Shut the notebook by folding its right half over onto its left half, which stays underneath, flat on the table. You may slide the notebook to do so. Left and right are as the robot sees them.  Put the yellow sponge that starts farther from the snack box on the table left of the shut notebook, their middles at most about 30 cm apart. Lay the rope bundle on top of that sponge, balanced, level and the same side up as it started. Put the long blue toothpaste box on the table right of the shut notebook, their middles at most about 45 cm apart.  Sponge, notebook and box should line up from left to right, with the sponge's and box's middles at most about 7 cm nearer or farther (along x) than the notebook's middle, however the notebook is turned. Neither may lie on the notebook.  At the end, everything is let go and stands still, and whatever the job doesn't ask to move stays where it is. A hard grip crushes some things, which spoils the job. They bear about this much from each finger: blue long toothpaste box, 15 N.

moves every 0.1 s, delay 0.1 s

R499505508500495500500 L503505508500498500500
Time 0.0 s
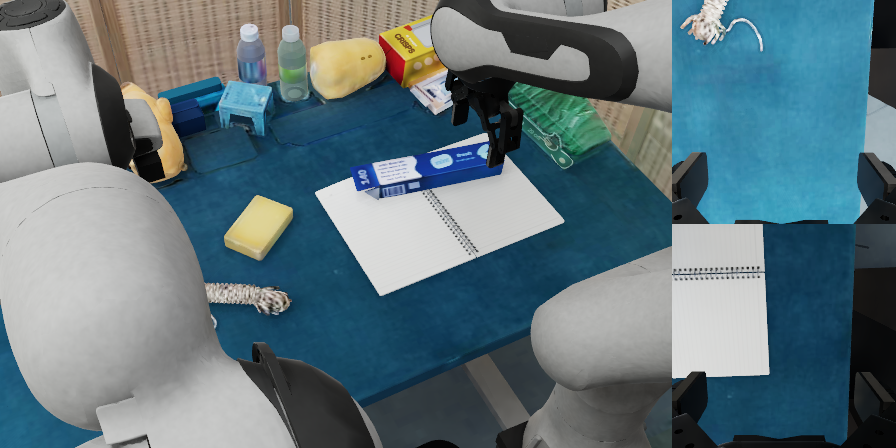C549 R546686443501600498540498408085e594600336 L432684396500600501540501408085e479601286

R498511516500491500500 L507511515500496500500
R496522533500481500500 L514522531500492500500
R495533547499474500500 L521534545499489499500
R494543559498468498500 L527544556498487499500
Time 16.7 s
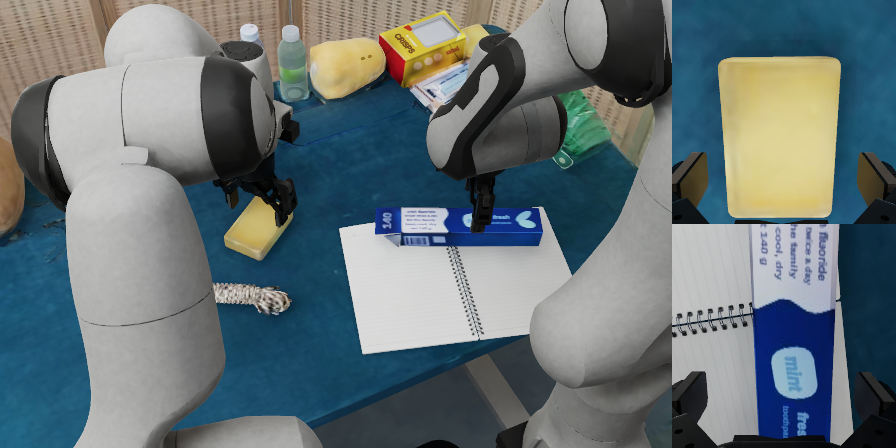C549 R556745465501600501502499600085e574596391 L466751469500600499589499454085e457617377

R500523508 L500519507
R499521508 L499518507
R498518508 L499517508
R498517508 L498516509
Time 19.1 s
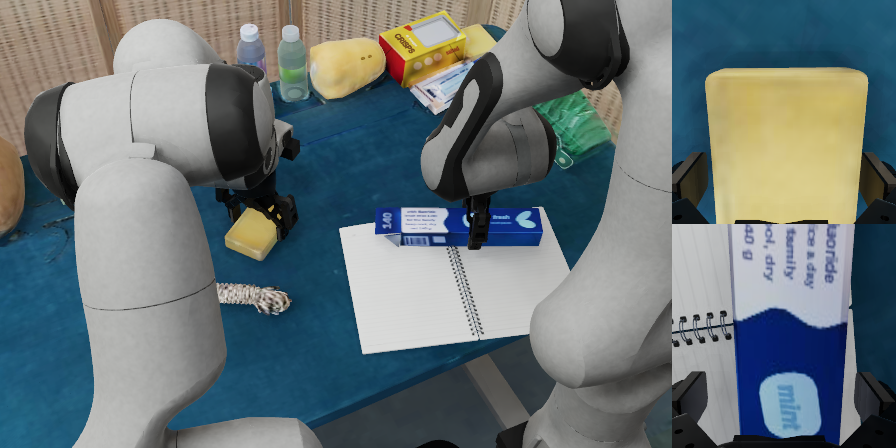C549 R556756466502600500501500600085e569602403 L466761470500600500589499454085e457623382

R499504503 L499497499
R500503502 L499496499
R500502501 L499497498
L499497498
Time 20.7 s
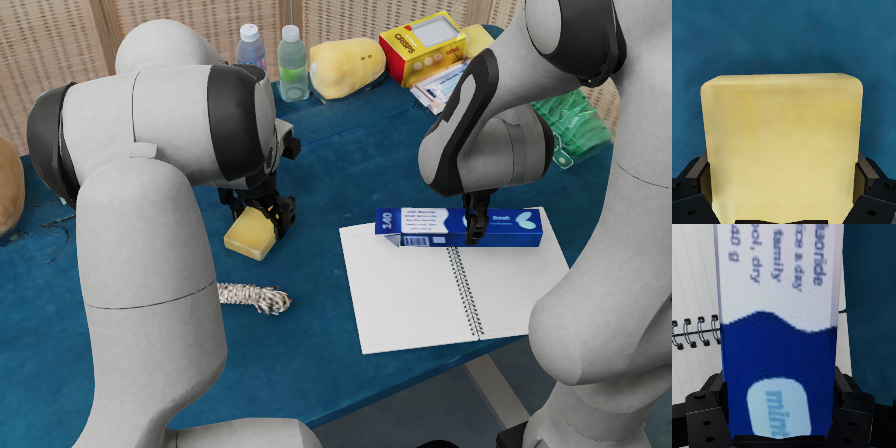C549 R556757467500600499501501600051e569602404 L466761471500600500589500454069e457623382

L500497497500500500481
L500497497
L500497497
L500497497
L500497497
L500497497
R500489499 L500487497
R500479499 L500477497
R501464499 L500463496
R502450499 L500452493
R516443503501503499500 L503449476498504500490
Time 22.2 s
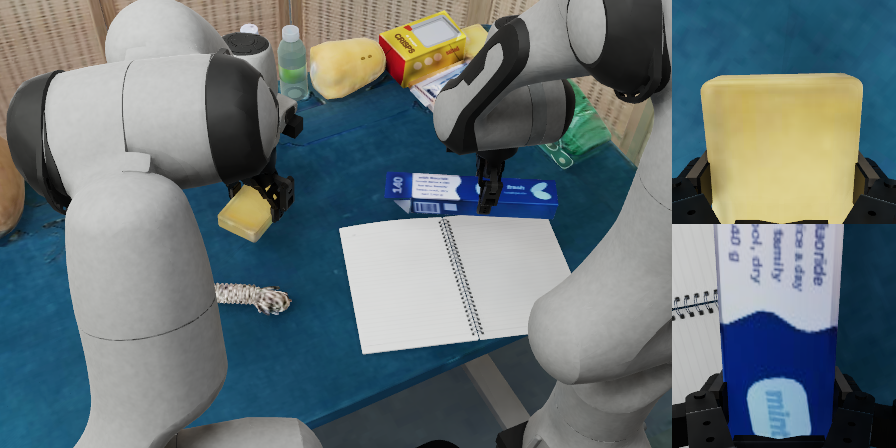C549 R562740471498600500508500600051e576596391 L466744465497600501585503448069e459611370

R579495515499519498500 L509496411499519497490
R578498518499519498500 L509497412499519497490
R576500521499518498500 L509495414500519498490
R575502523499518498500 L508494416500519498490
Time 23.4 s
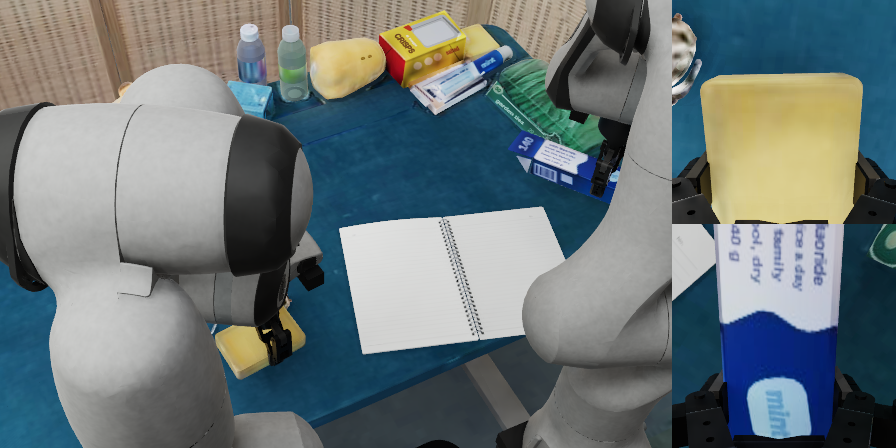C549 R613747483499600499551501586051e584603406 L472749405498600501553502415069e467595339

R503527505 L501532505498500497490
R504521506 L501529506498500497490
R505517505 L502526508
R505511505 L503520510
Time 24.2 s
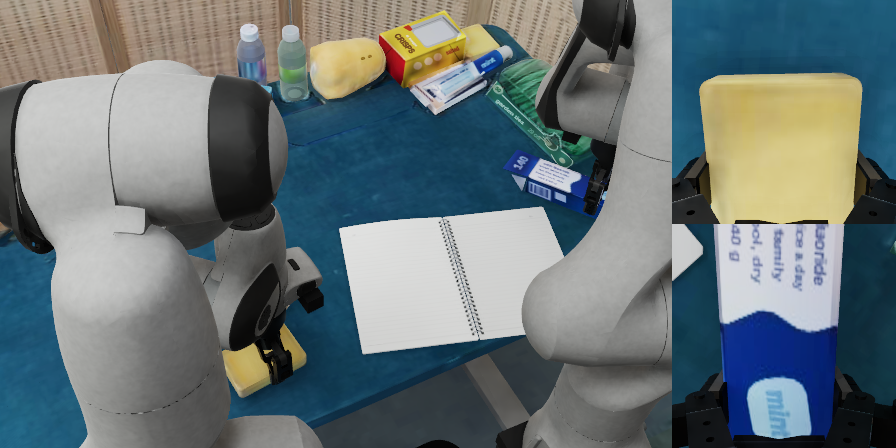C549 R613757484500600498552502586051e585608415 L472759403499600500552500415070e463599351

R503502504 L501506508
R503502503 L501506508
R503502503 L501506508
R503502502 L501506508
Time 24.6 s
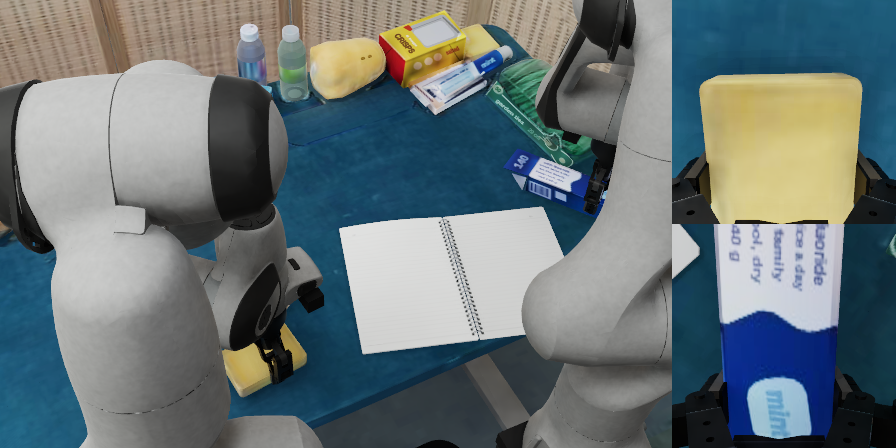C549 R613757484500600499552501586051e585608415 L472759404499600500552501415070e463599351

R503502502 L501506508
R502502502 L501506507
R502502502 L502506505
R502502502 L501505503
R502502502 L501503501
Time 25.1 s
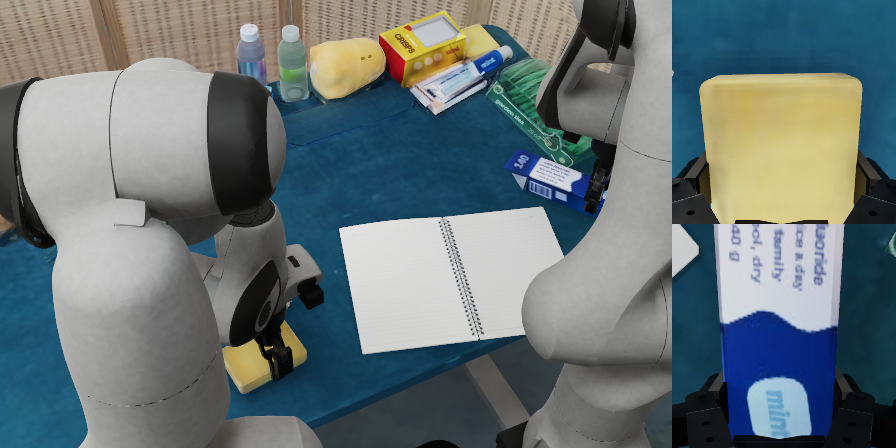C549 R613757484500600499552501586051e585608415 L472760405500600500552500415070e462600353

R502502502
R502502502
R501502501 L500498500
L500497500
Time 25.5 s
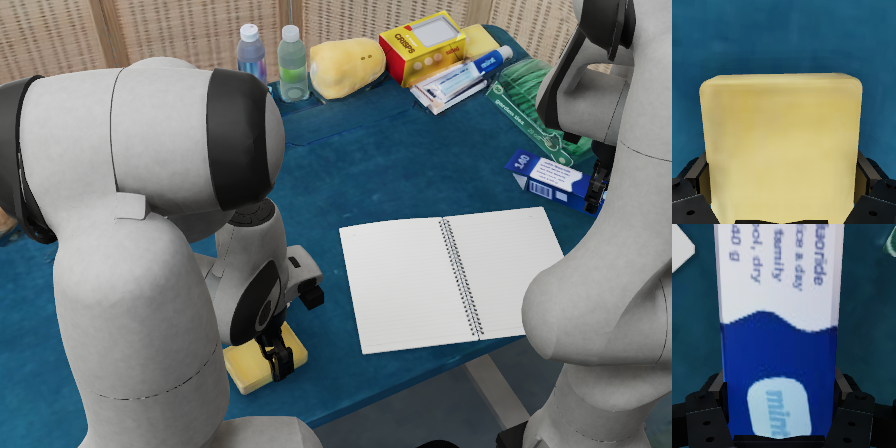C549 R614757484500600499552501586051e585608415 L472761406500600499552499415070e462601355

L500497500
L500497499
L500497499
L500497499
L500497499
L500497499
L500497499
R500499500500500500534 L500497499500500500515
R500499500500500500534 L500497499500499500515
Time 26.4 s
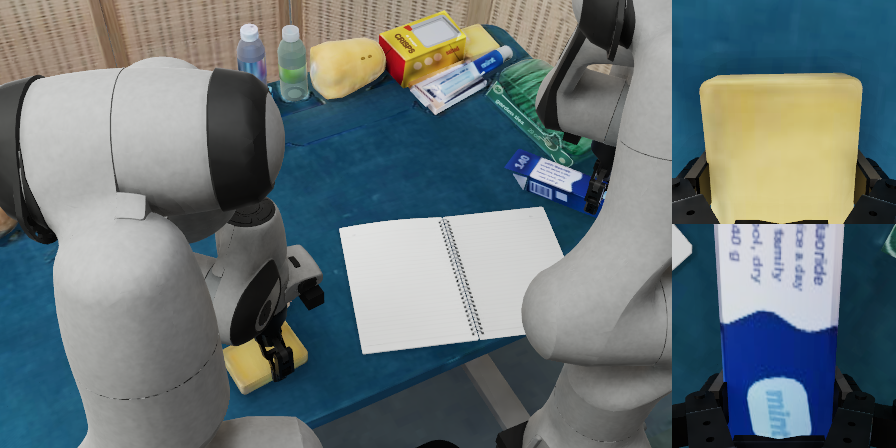C549 R614758485500600500552500586052e585609415 L472761406500600499552499415070e462601355

R500499500500500500532 L500496499500499500515
R500498500500500500519 L500496499500499500509
R500489500500500500507 L500487499
R500480500 L500478499
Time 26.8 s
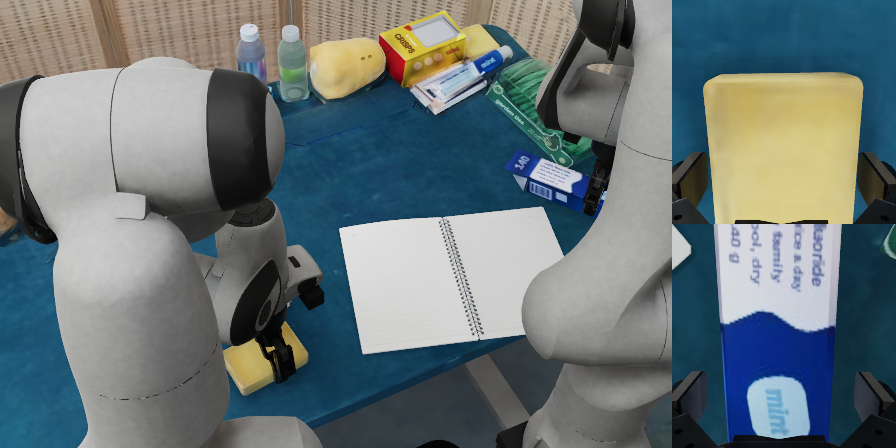C549 R614757485500600500552500586085e585609415 L472761406500600499552499415085e462601355

R500469499 L499467499
R499459496 L495458497
R499451493 L491453494
R499446490 L490451492500502503500
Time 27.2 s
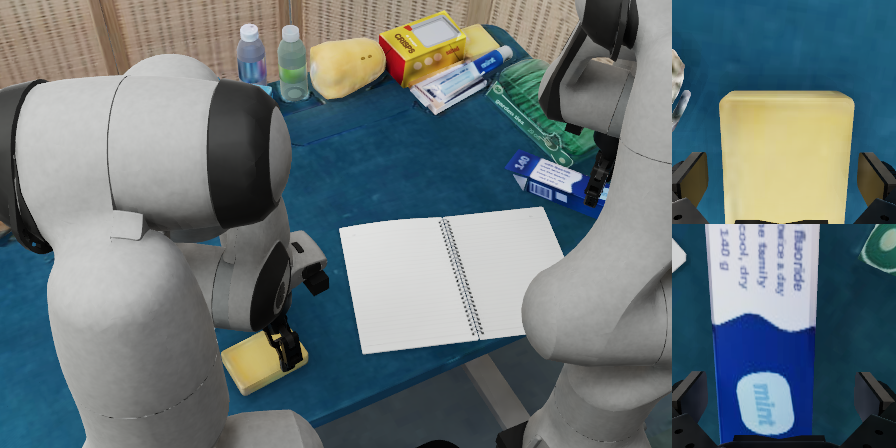C549 R614753487500600501551499586085e585607413 L475754408502600499554498416085e464598348

R495445479494504502500 L487450496500506503500
R492446469491507505500 L485450501500510502500
R489458448483512511500 L479460518500520501500
R487469433478516516500 L474469534500529500500
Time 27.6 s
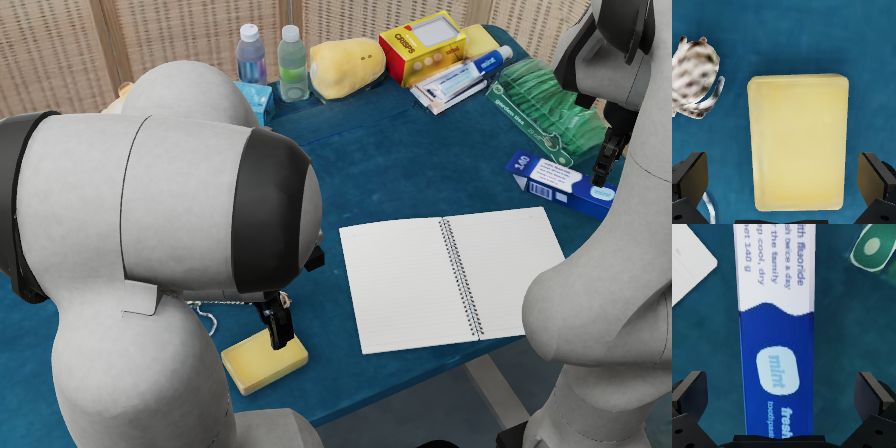C549 R614741486496600499553503585085e585602404 L473743409500600500551500414085e469594334

R486481422474520519500 L469481549499536499500
R485488419472523521500 L464492557498539499500
R485492419471524522500 L467513554496536499500
R484493419471524522500 L472531549495532499500
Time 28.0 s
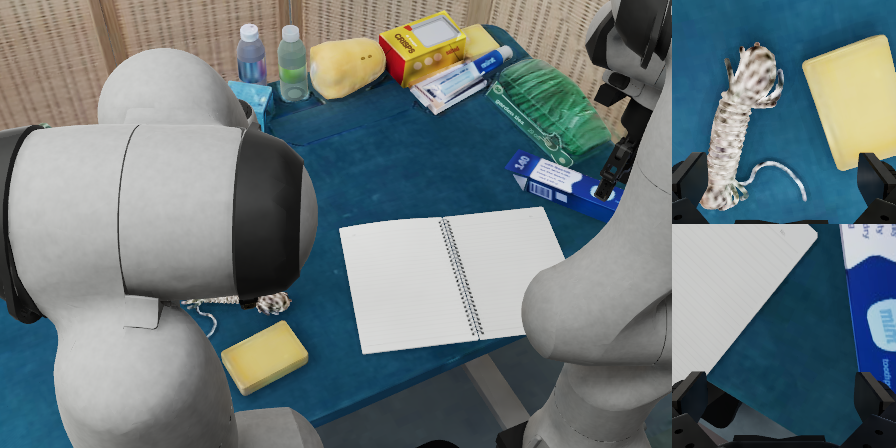C549 R609734464473593476563536568085e588599397 L464732423498600504517504401085e467594333

R483494420471524522500 L483544533495522498500
R483497420470524522500 L491549521495514498500
R483502422470523522500 L496537511497508498500
R483507425470522521500 L498522506498505498500
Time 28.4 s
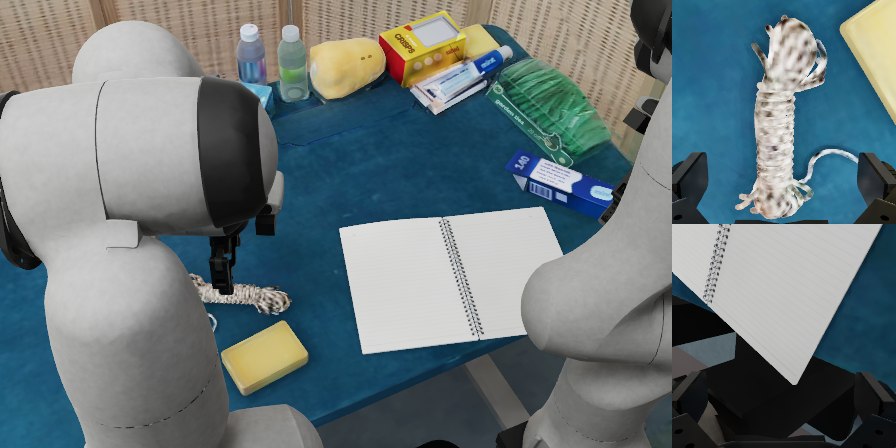C549 R605732443445574462563567540085e592599398 L459742433499600501496501400085e461598348

R486519440475518516500 L497509504499503499500
R489529454480513512500 L496501503
R492535471486507508500 L496499503
R493535482491503505500 L496499501
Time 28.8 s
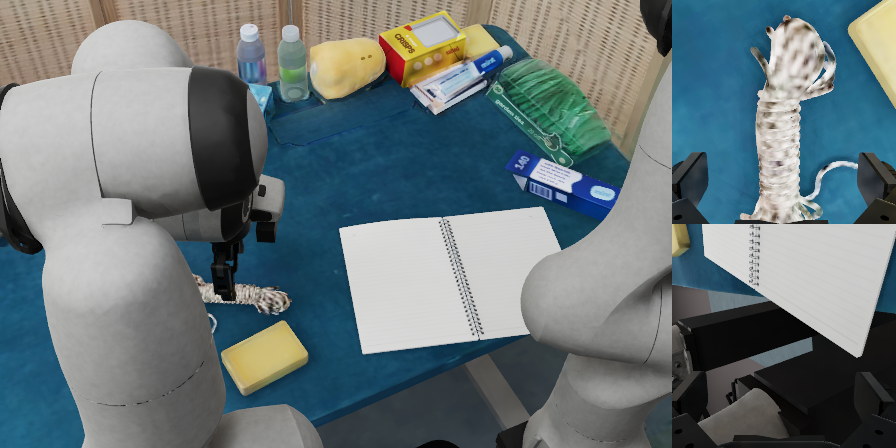C549 R602738427427556461556582514085e597604406 L459746434500600500495500400085e459600353

R496535490494501503500 L496500500
R499535495496500501500 L496500500
R500534497497499500500 L496500500
R501534497497499500500 L496500500
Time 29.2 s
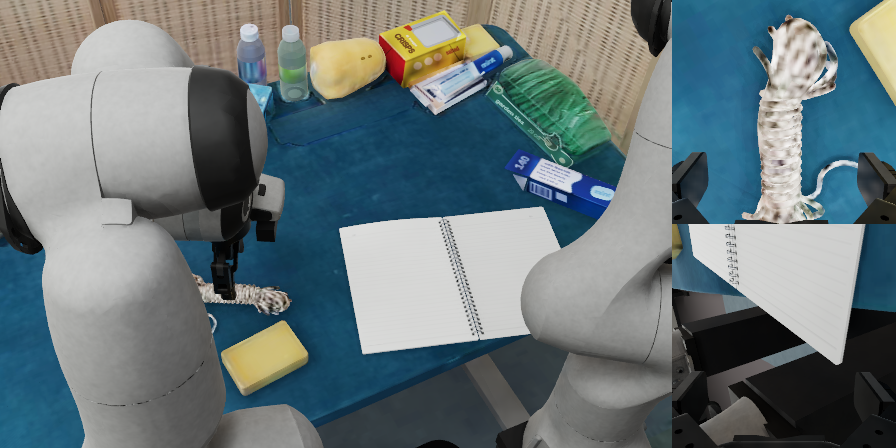C549 R600749424424552460553584509085e600612416 L459746434500600500494500400085e459600353

R501533496497499501500 L496500500
R501532496497500501500 L496500500
R502522496497500501500 L496500500
R502513496 L496500500
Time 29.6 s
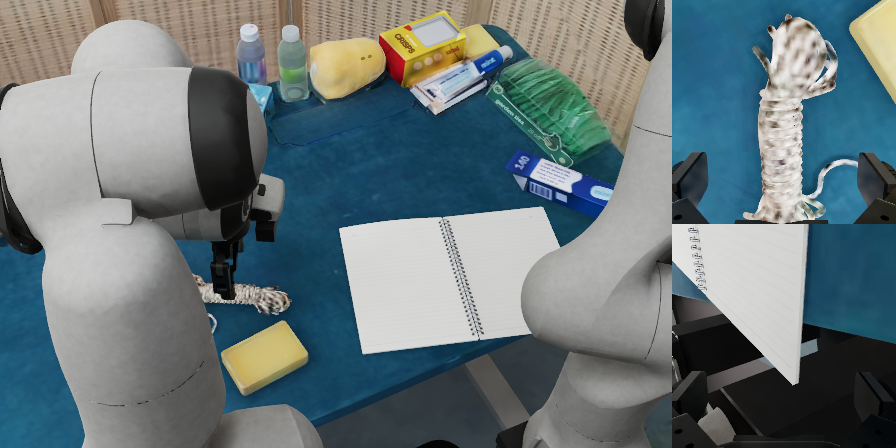C549 R600759424424551460553584509085e601618423 L459745434500600500493500400085e459600353

R502504497 L497500499
R501499498
R500497499
R500496498 L502501499
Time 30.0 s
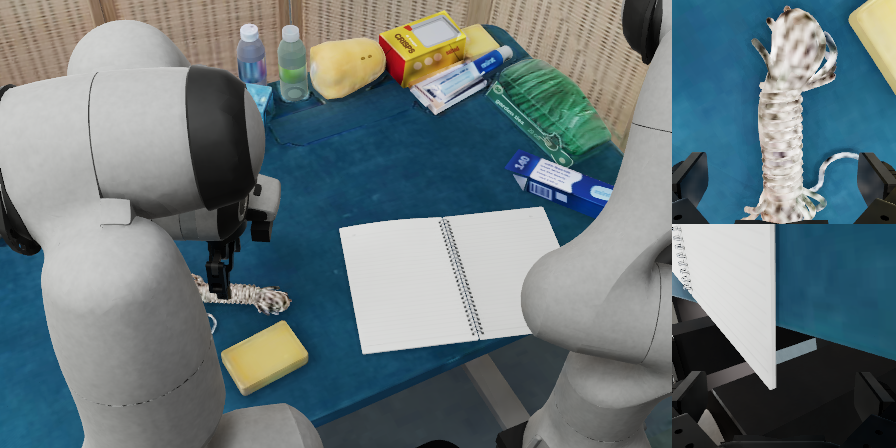C549 R600762424424551459552585508085e603621425 L457745434500600500493500400085e458600353

R500496497 L502501499
R500496497 L502501499
R500496497 L502501499
R500496497 L502501499
R499496497 L502501499
R499496497 L502501499
R499496497 L502501500
R499496497 L502500500
R499496497 L502500501
R499496497
R499496497
R499496497
R500497497
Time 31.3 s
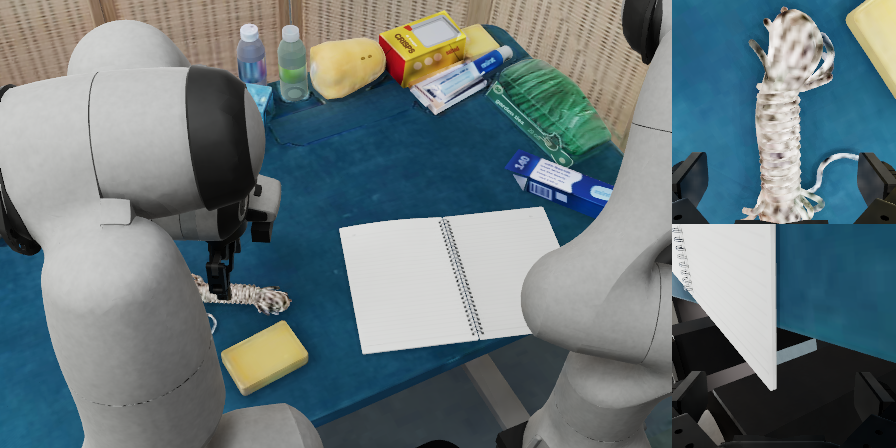C549 R600762424424551459552585508085e603621425 L458745434500600499492499400085e458600353

R501497497
R501498497
R501498497
R501498497
R501498497
R501498497
R495499496500499499467 L501507500500499500485
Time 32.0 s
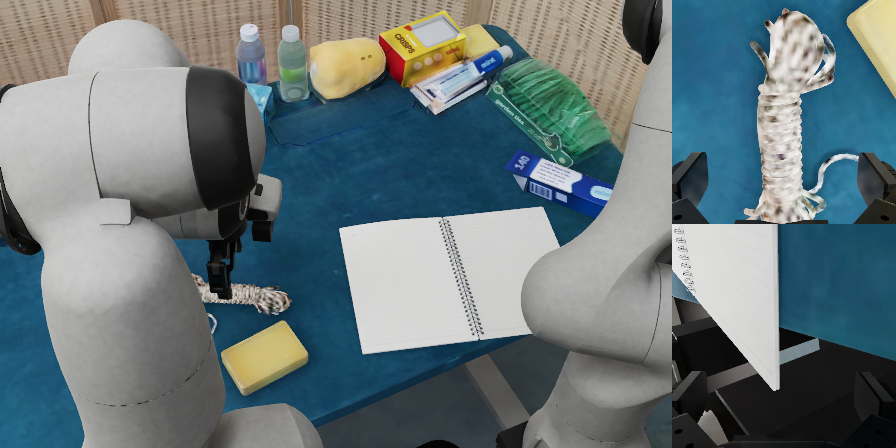C549 R600761424424550459552585507085e602621425 L458745434500600499492499400085e458600353

R488499496500499499467 L502513501500499500485
R483499495500499499470 L502520501501499500487
R478499497500499499485 L501524503
R478499499 L500526503
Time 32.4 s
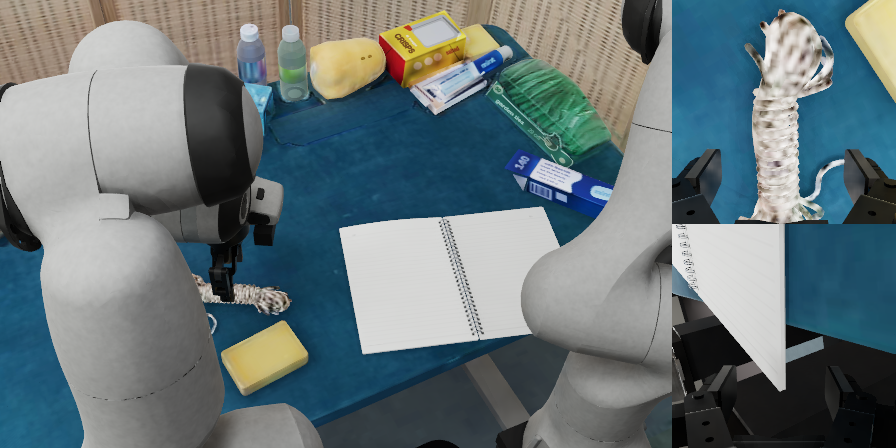C549 R598761422423549458551586506052e602621425 L458748433500600498492498400070e457602355

R480500501502500497500 L499527503
R484499503502500497500 L498526504
R486497504503501497500 L499524504
R490494505503501497500 L499517505
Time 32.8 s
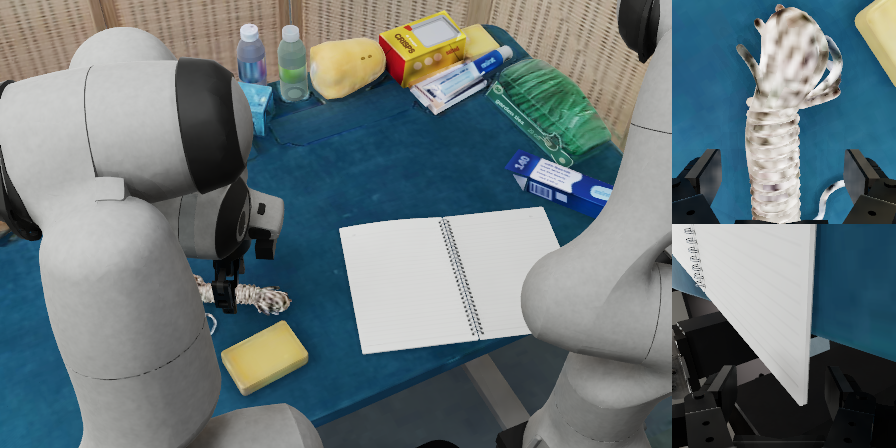C549 R594761420424548456551586505052e601620425 L458756433500600498492498400070e455605361

R492491506503501497500 L500510505
R494486506503501497500 L500503505
R494482506503501497500 L499500504
R493474505502501496500 L499498504
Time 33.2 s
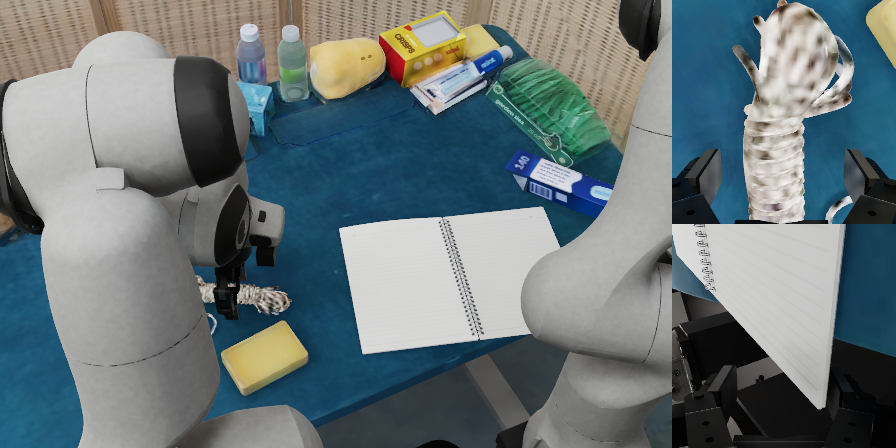C549 R592758421424548457551586506052e600617422 L459759433501600498493498400070e454607364

R493467503502500496500 L499499503
R489456501502499493500 L499499503
R485447499502498491500 L499499502
R475441498501495485500 L499499502
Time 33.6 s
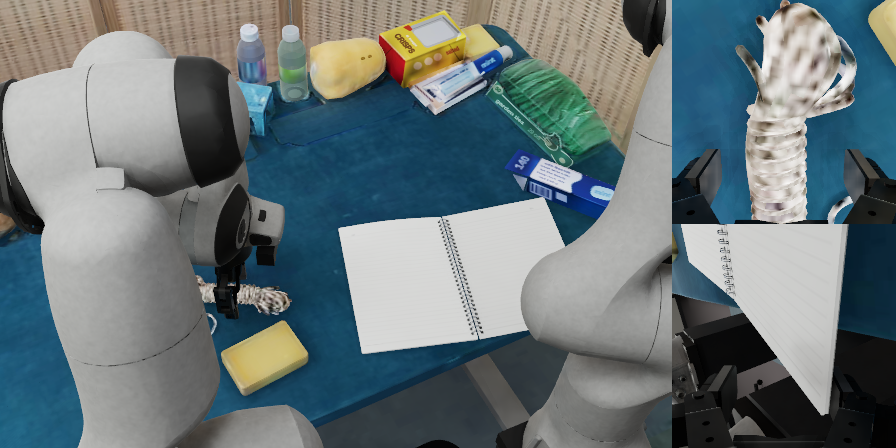C549 R591751423425551458554584505052e597610415 L459759433501600498493498400070e454607364

R467437497500492480500 L499499502
R458439497500491474500 L499499502
R451444496501491470500 L499499502
R445454496505494467500 L499499501
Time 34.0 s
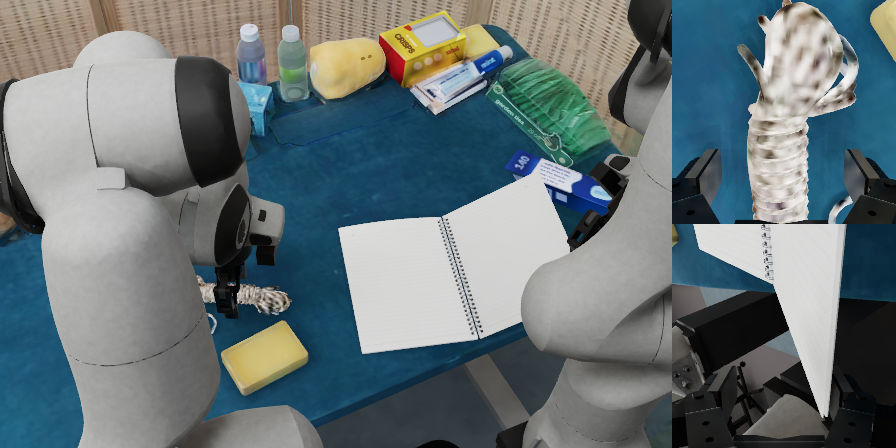C549 R584734423438561451568573505052e590598393 L458759434500600499493499400070e454607364

R443462495507496465500
R443473495510497463500
R444481495510497461500 L499499498
R443490495511497462500 L500499497
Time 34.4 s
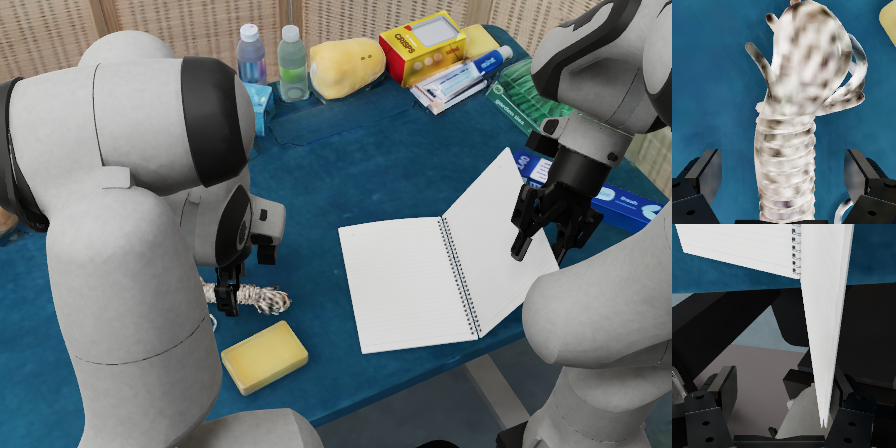C549 R567722422465579449589545509052e585593365 L458759435500600500493500400070e455607365

R442496495510497463500 L500499497
R441505495511498468500 L500499497
R441512496513498473500 L500499498
R442521499516498478500 L500499498
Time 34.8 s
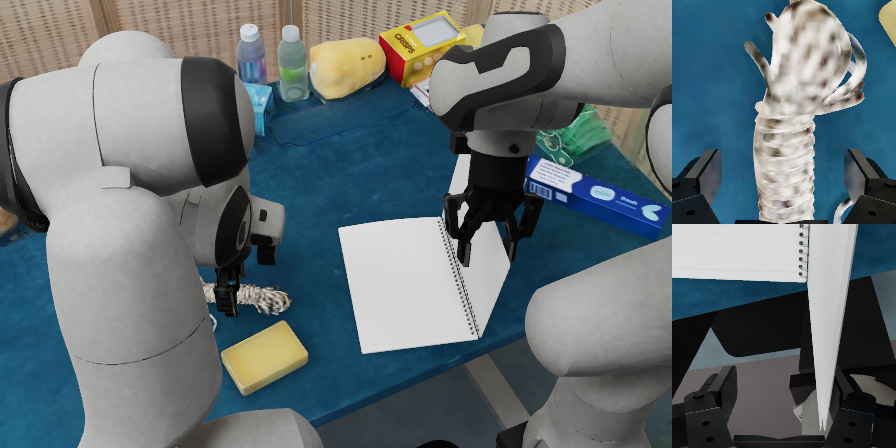C549 R549720420498590456599508512052e581594354 L458759435500600500493500400070e455607365

R443528501517497482500 L500499498
R444538502517496486500 L500499498
R444546501516496488500 L500499498
R447553501516495490500 L500499498
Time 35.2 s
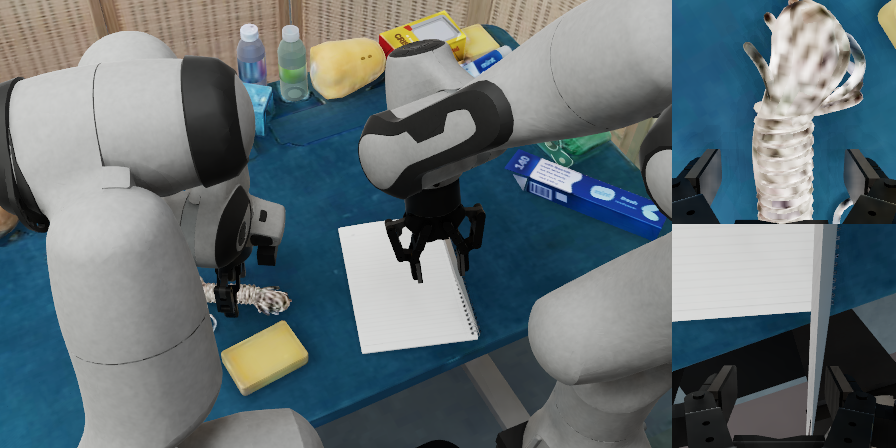C549 R536725419515595472599488512052e577594354 L458759434500600500493500400070e455607365

R448557500515495492500
R453558498510496496500
R457557496505497499500 L499498500
R465552496 L499498500
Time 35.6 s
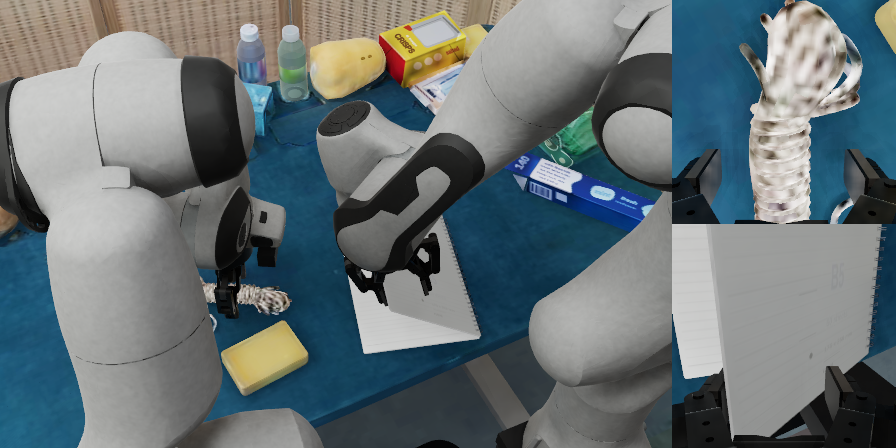C549 R523740419528596494596473512052e568594370 L458760434500600500493500400070e455607365

R471547497 L499498500
R474538498497500502500 L499498500
R476530500497500502500 L499498500
R474519500 L499498500
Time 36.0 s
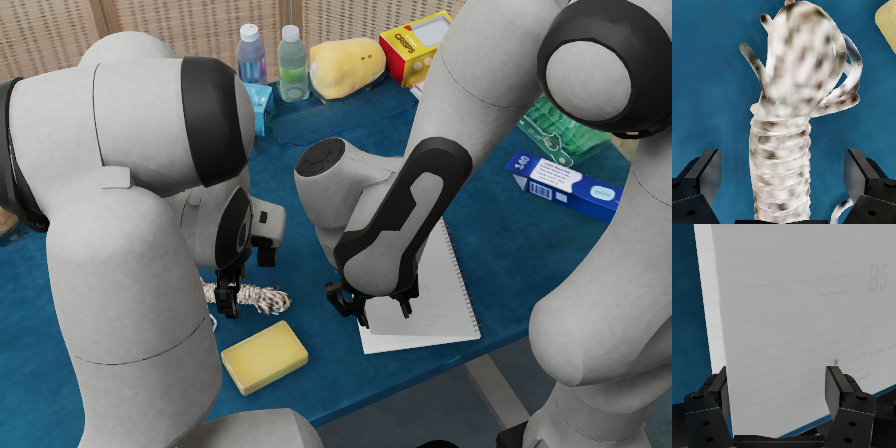C549 R517752418528596494595472512052e561598387 L458760434500600500493500400070e455607365

R471512499 L499498500
R468507498 L499498500
R468504497 L499498500
R473492497
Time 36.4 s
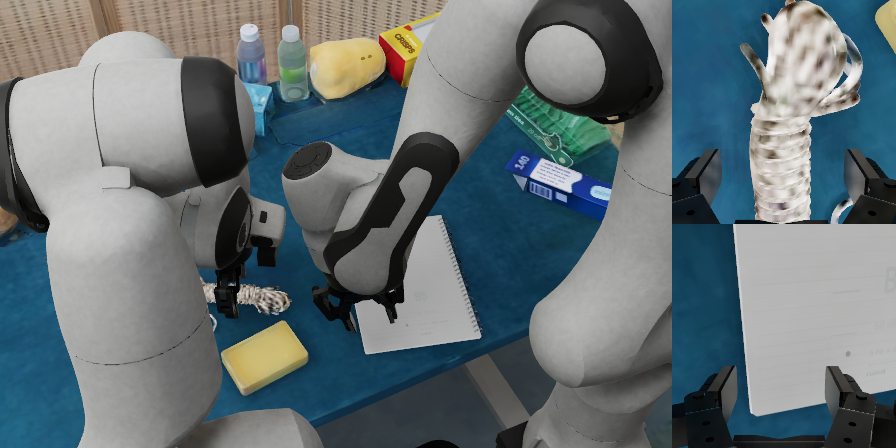C549 R512754418527596493596474512052e559600393 L458759434500600500493500400070e455607365

R478481497
R483469497
R486458495
R495450501
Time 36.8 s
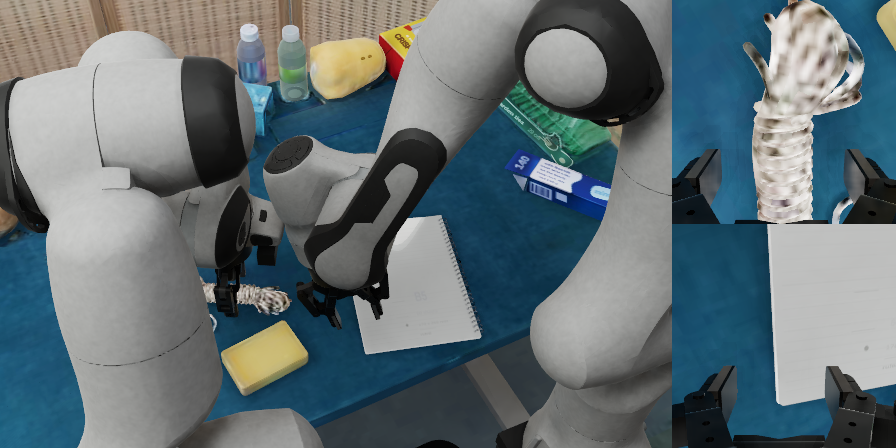C549 R506751418527596492596474511052e558600391 L458759434500600500493500400070e455607364

R504445506501499502500
R522453520502502504500
R538463532503505507500
R552474540504507508500
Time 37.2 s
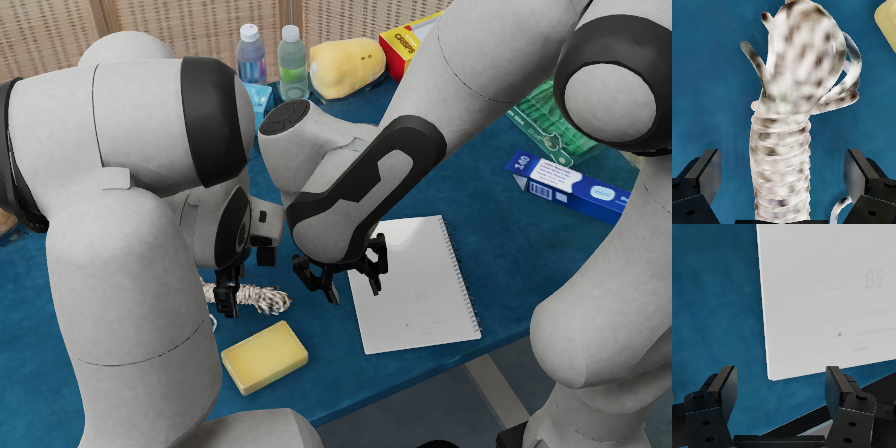C549 R507737421526596493596475509052e563595379 L458759434500600500493500400070e455607364

R560480544503508509500
R558483544504508510500
R554483544504507511500
R551483543505507511500
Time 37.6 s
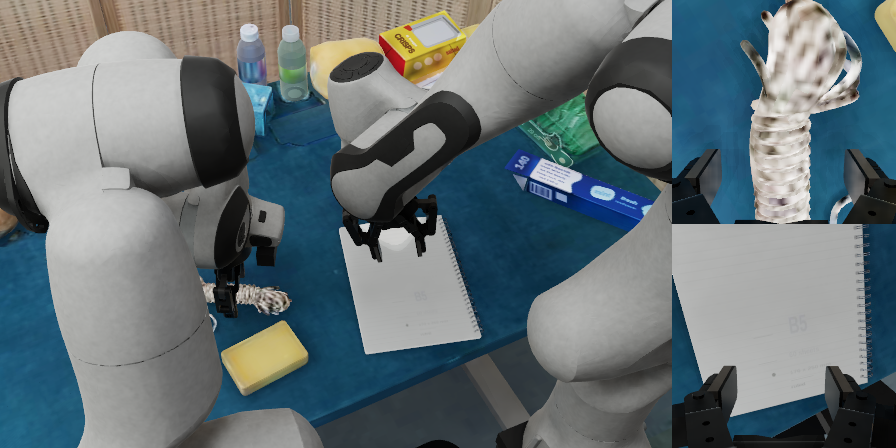C549 R525731435520598493598480500052e570593370 L458759434500600500493500400070e455607364

R549482543505507512500
R548482543505508512500
R548482544505508511500
R547483543505507511500
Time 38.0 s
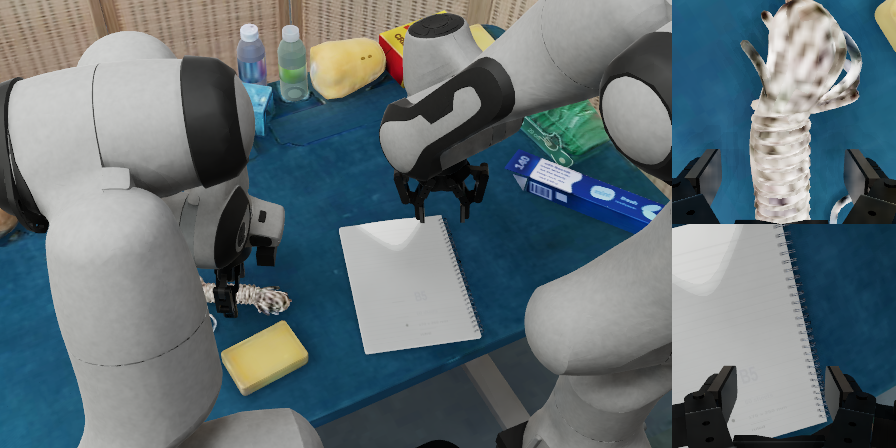C549 R541726449511599495599489490052e574593366 L458759434500600500493500400070e455607364

R545483543505507511500
R528487531504504508500
R511490520503502506500
R497494509502499504500
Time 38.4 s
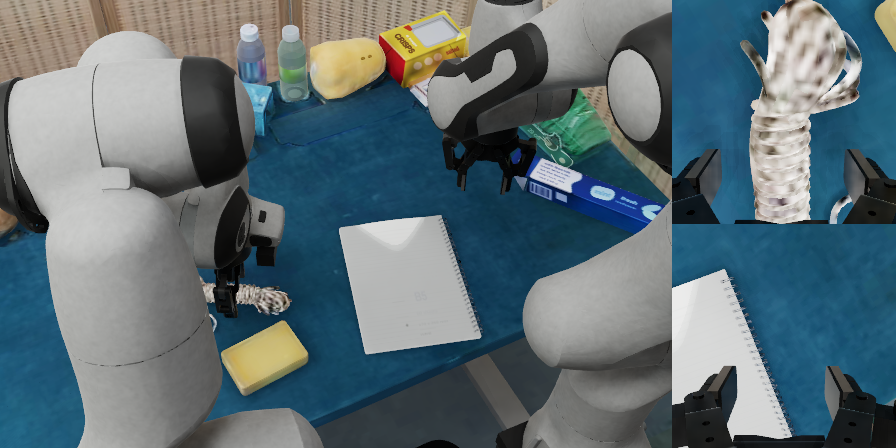C549 R557723460504600498598496481052e577593367 L458759434500600500493500400070e455607364

R490497504501498504500
R490498503501498503500
R490498503501498503500
R490498503501498503500
R490498503501498503500
R490498503501498503500
R490498503501498503500
R490498503501498503500
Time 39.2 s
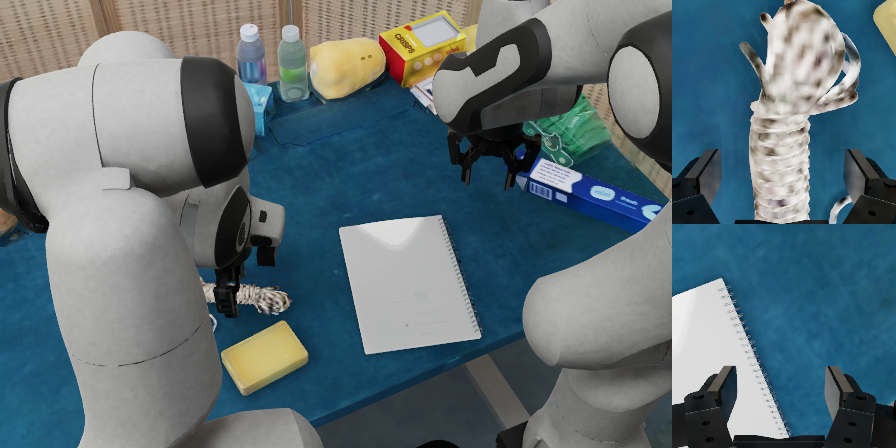C549 R557722461503600499598497480052e577593367 L458759434500600500493500400070e455607364

R491498502501498503500
R493499502
R496500501
R498500500
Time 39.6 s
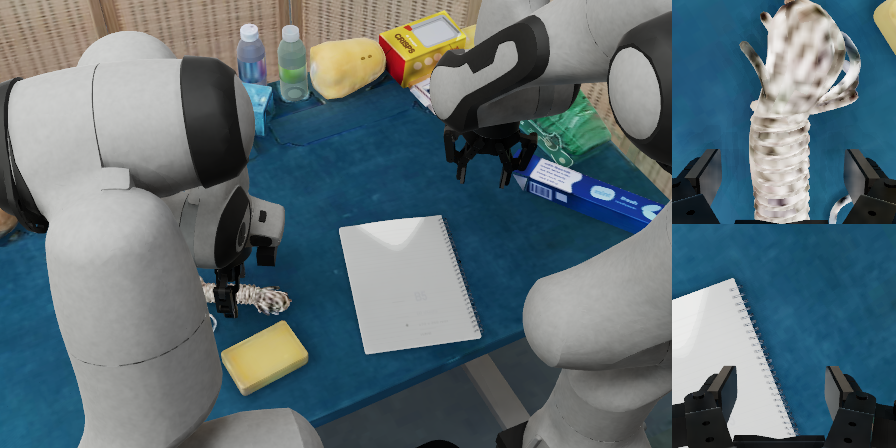C549 R555721462501600499598499482052e577593367 L458759434500600500493500400070e455607364

hold
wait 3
L500500500500500500460
L500500500500500500460
L500500500500500500460
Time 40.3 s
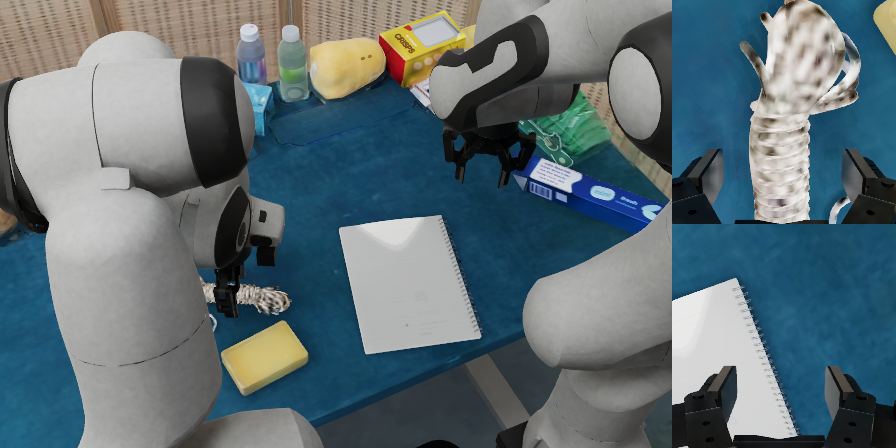C549 R555721462500600500598500482052e577593367 L458759434500600500493500400060e455607364

L500500500500500500461
L500500500500500500475
L500501500499500500482
L500501500499500500482
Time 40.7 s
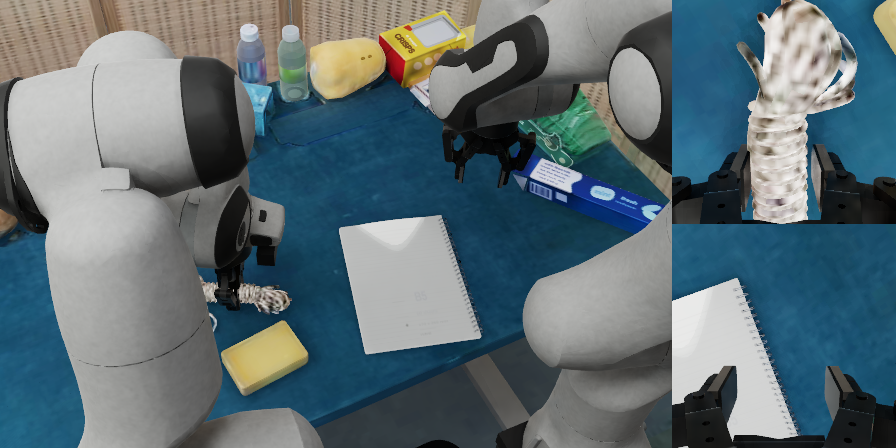C549 R555721462500600500598500482052e577593367 L458759434500600500493500400033e455607364

L500501500500500500482
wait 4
L500490501
L500479501
L501463500500499499490
L501450499
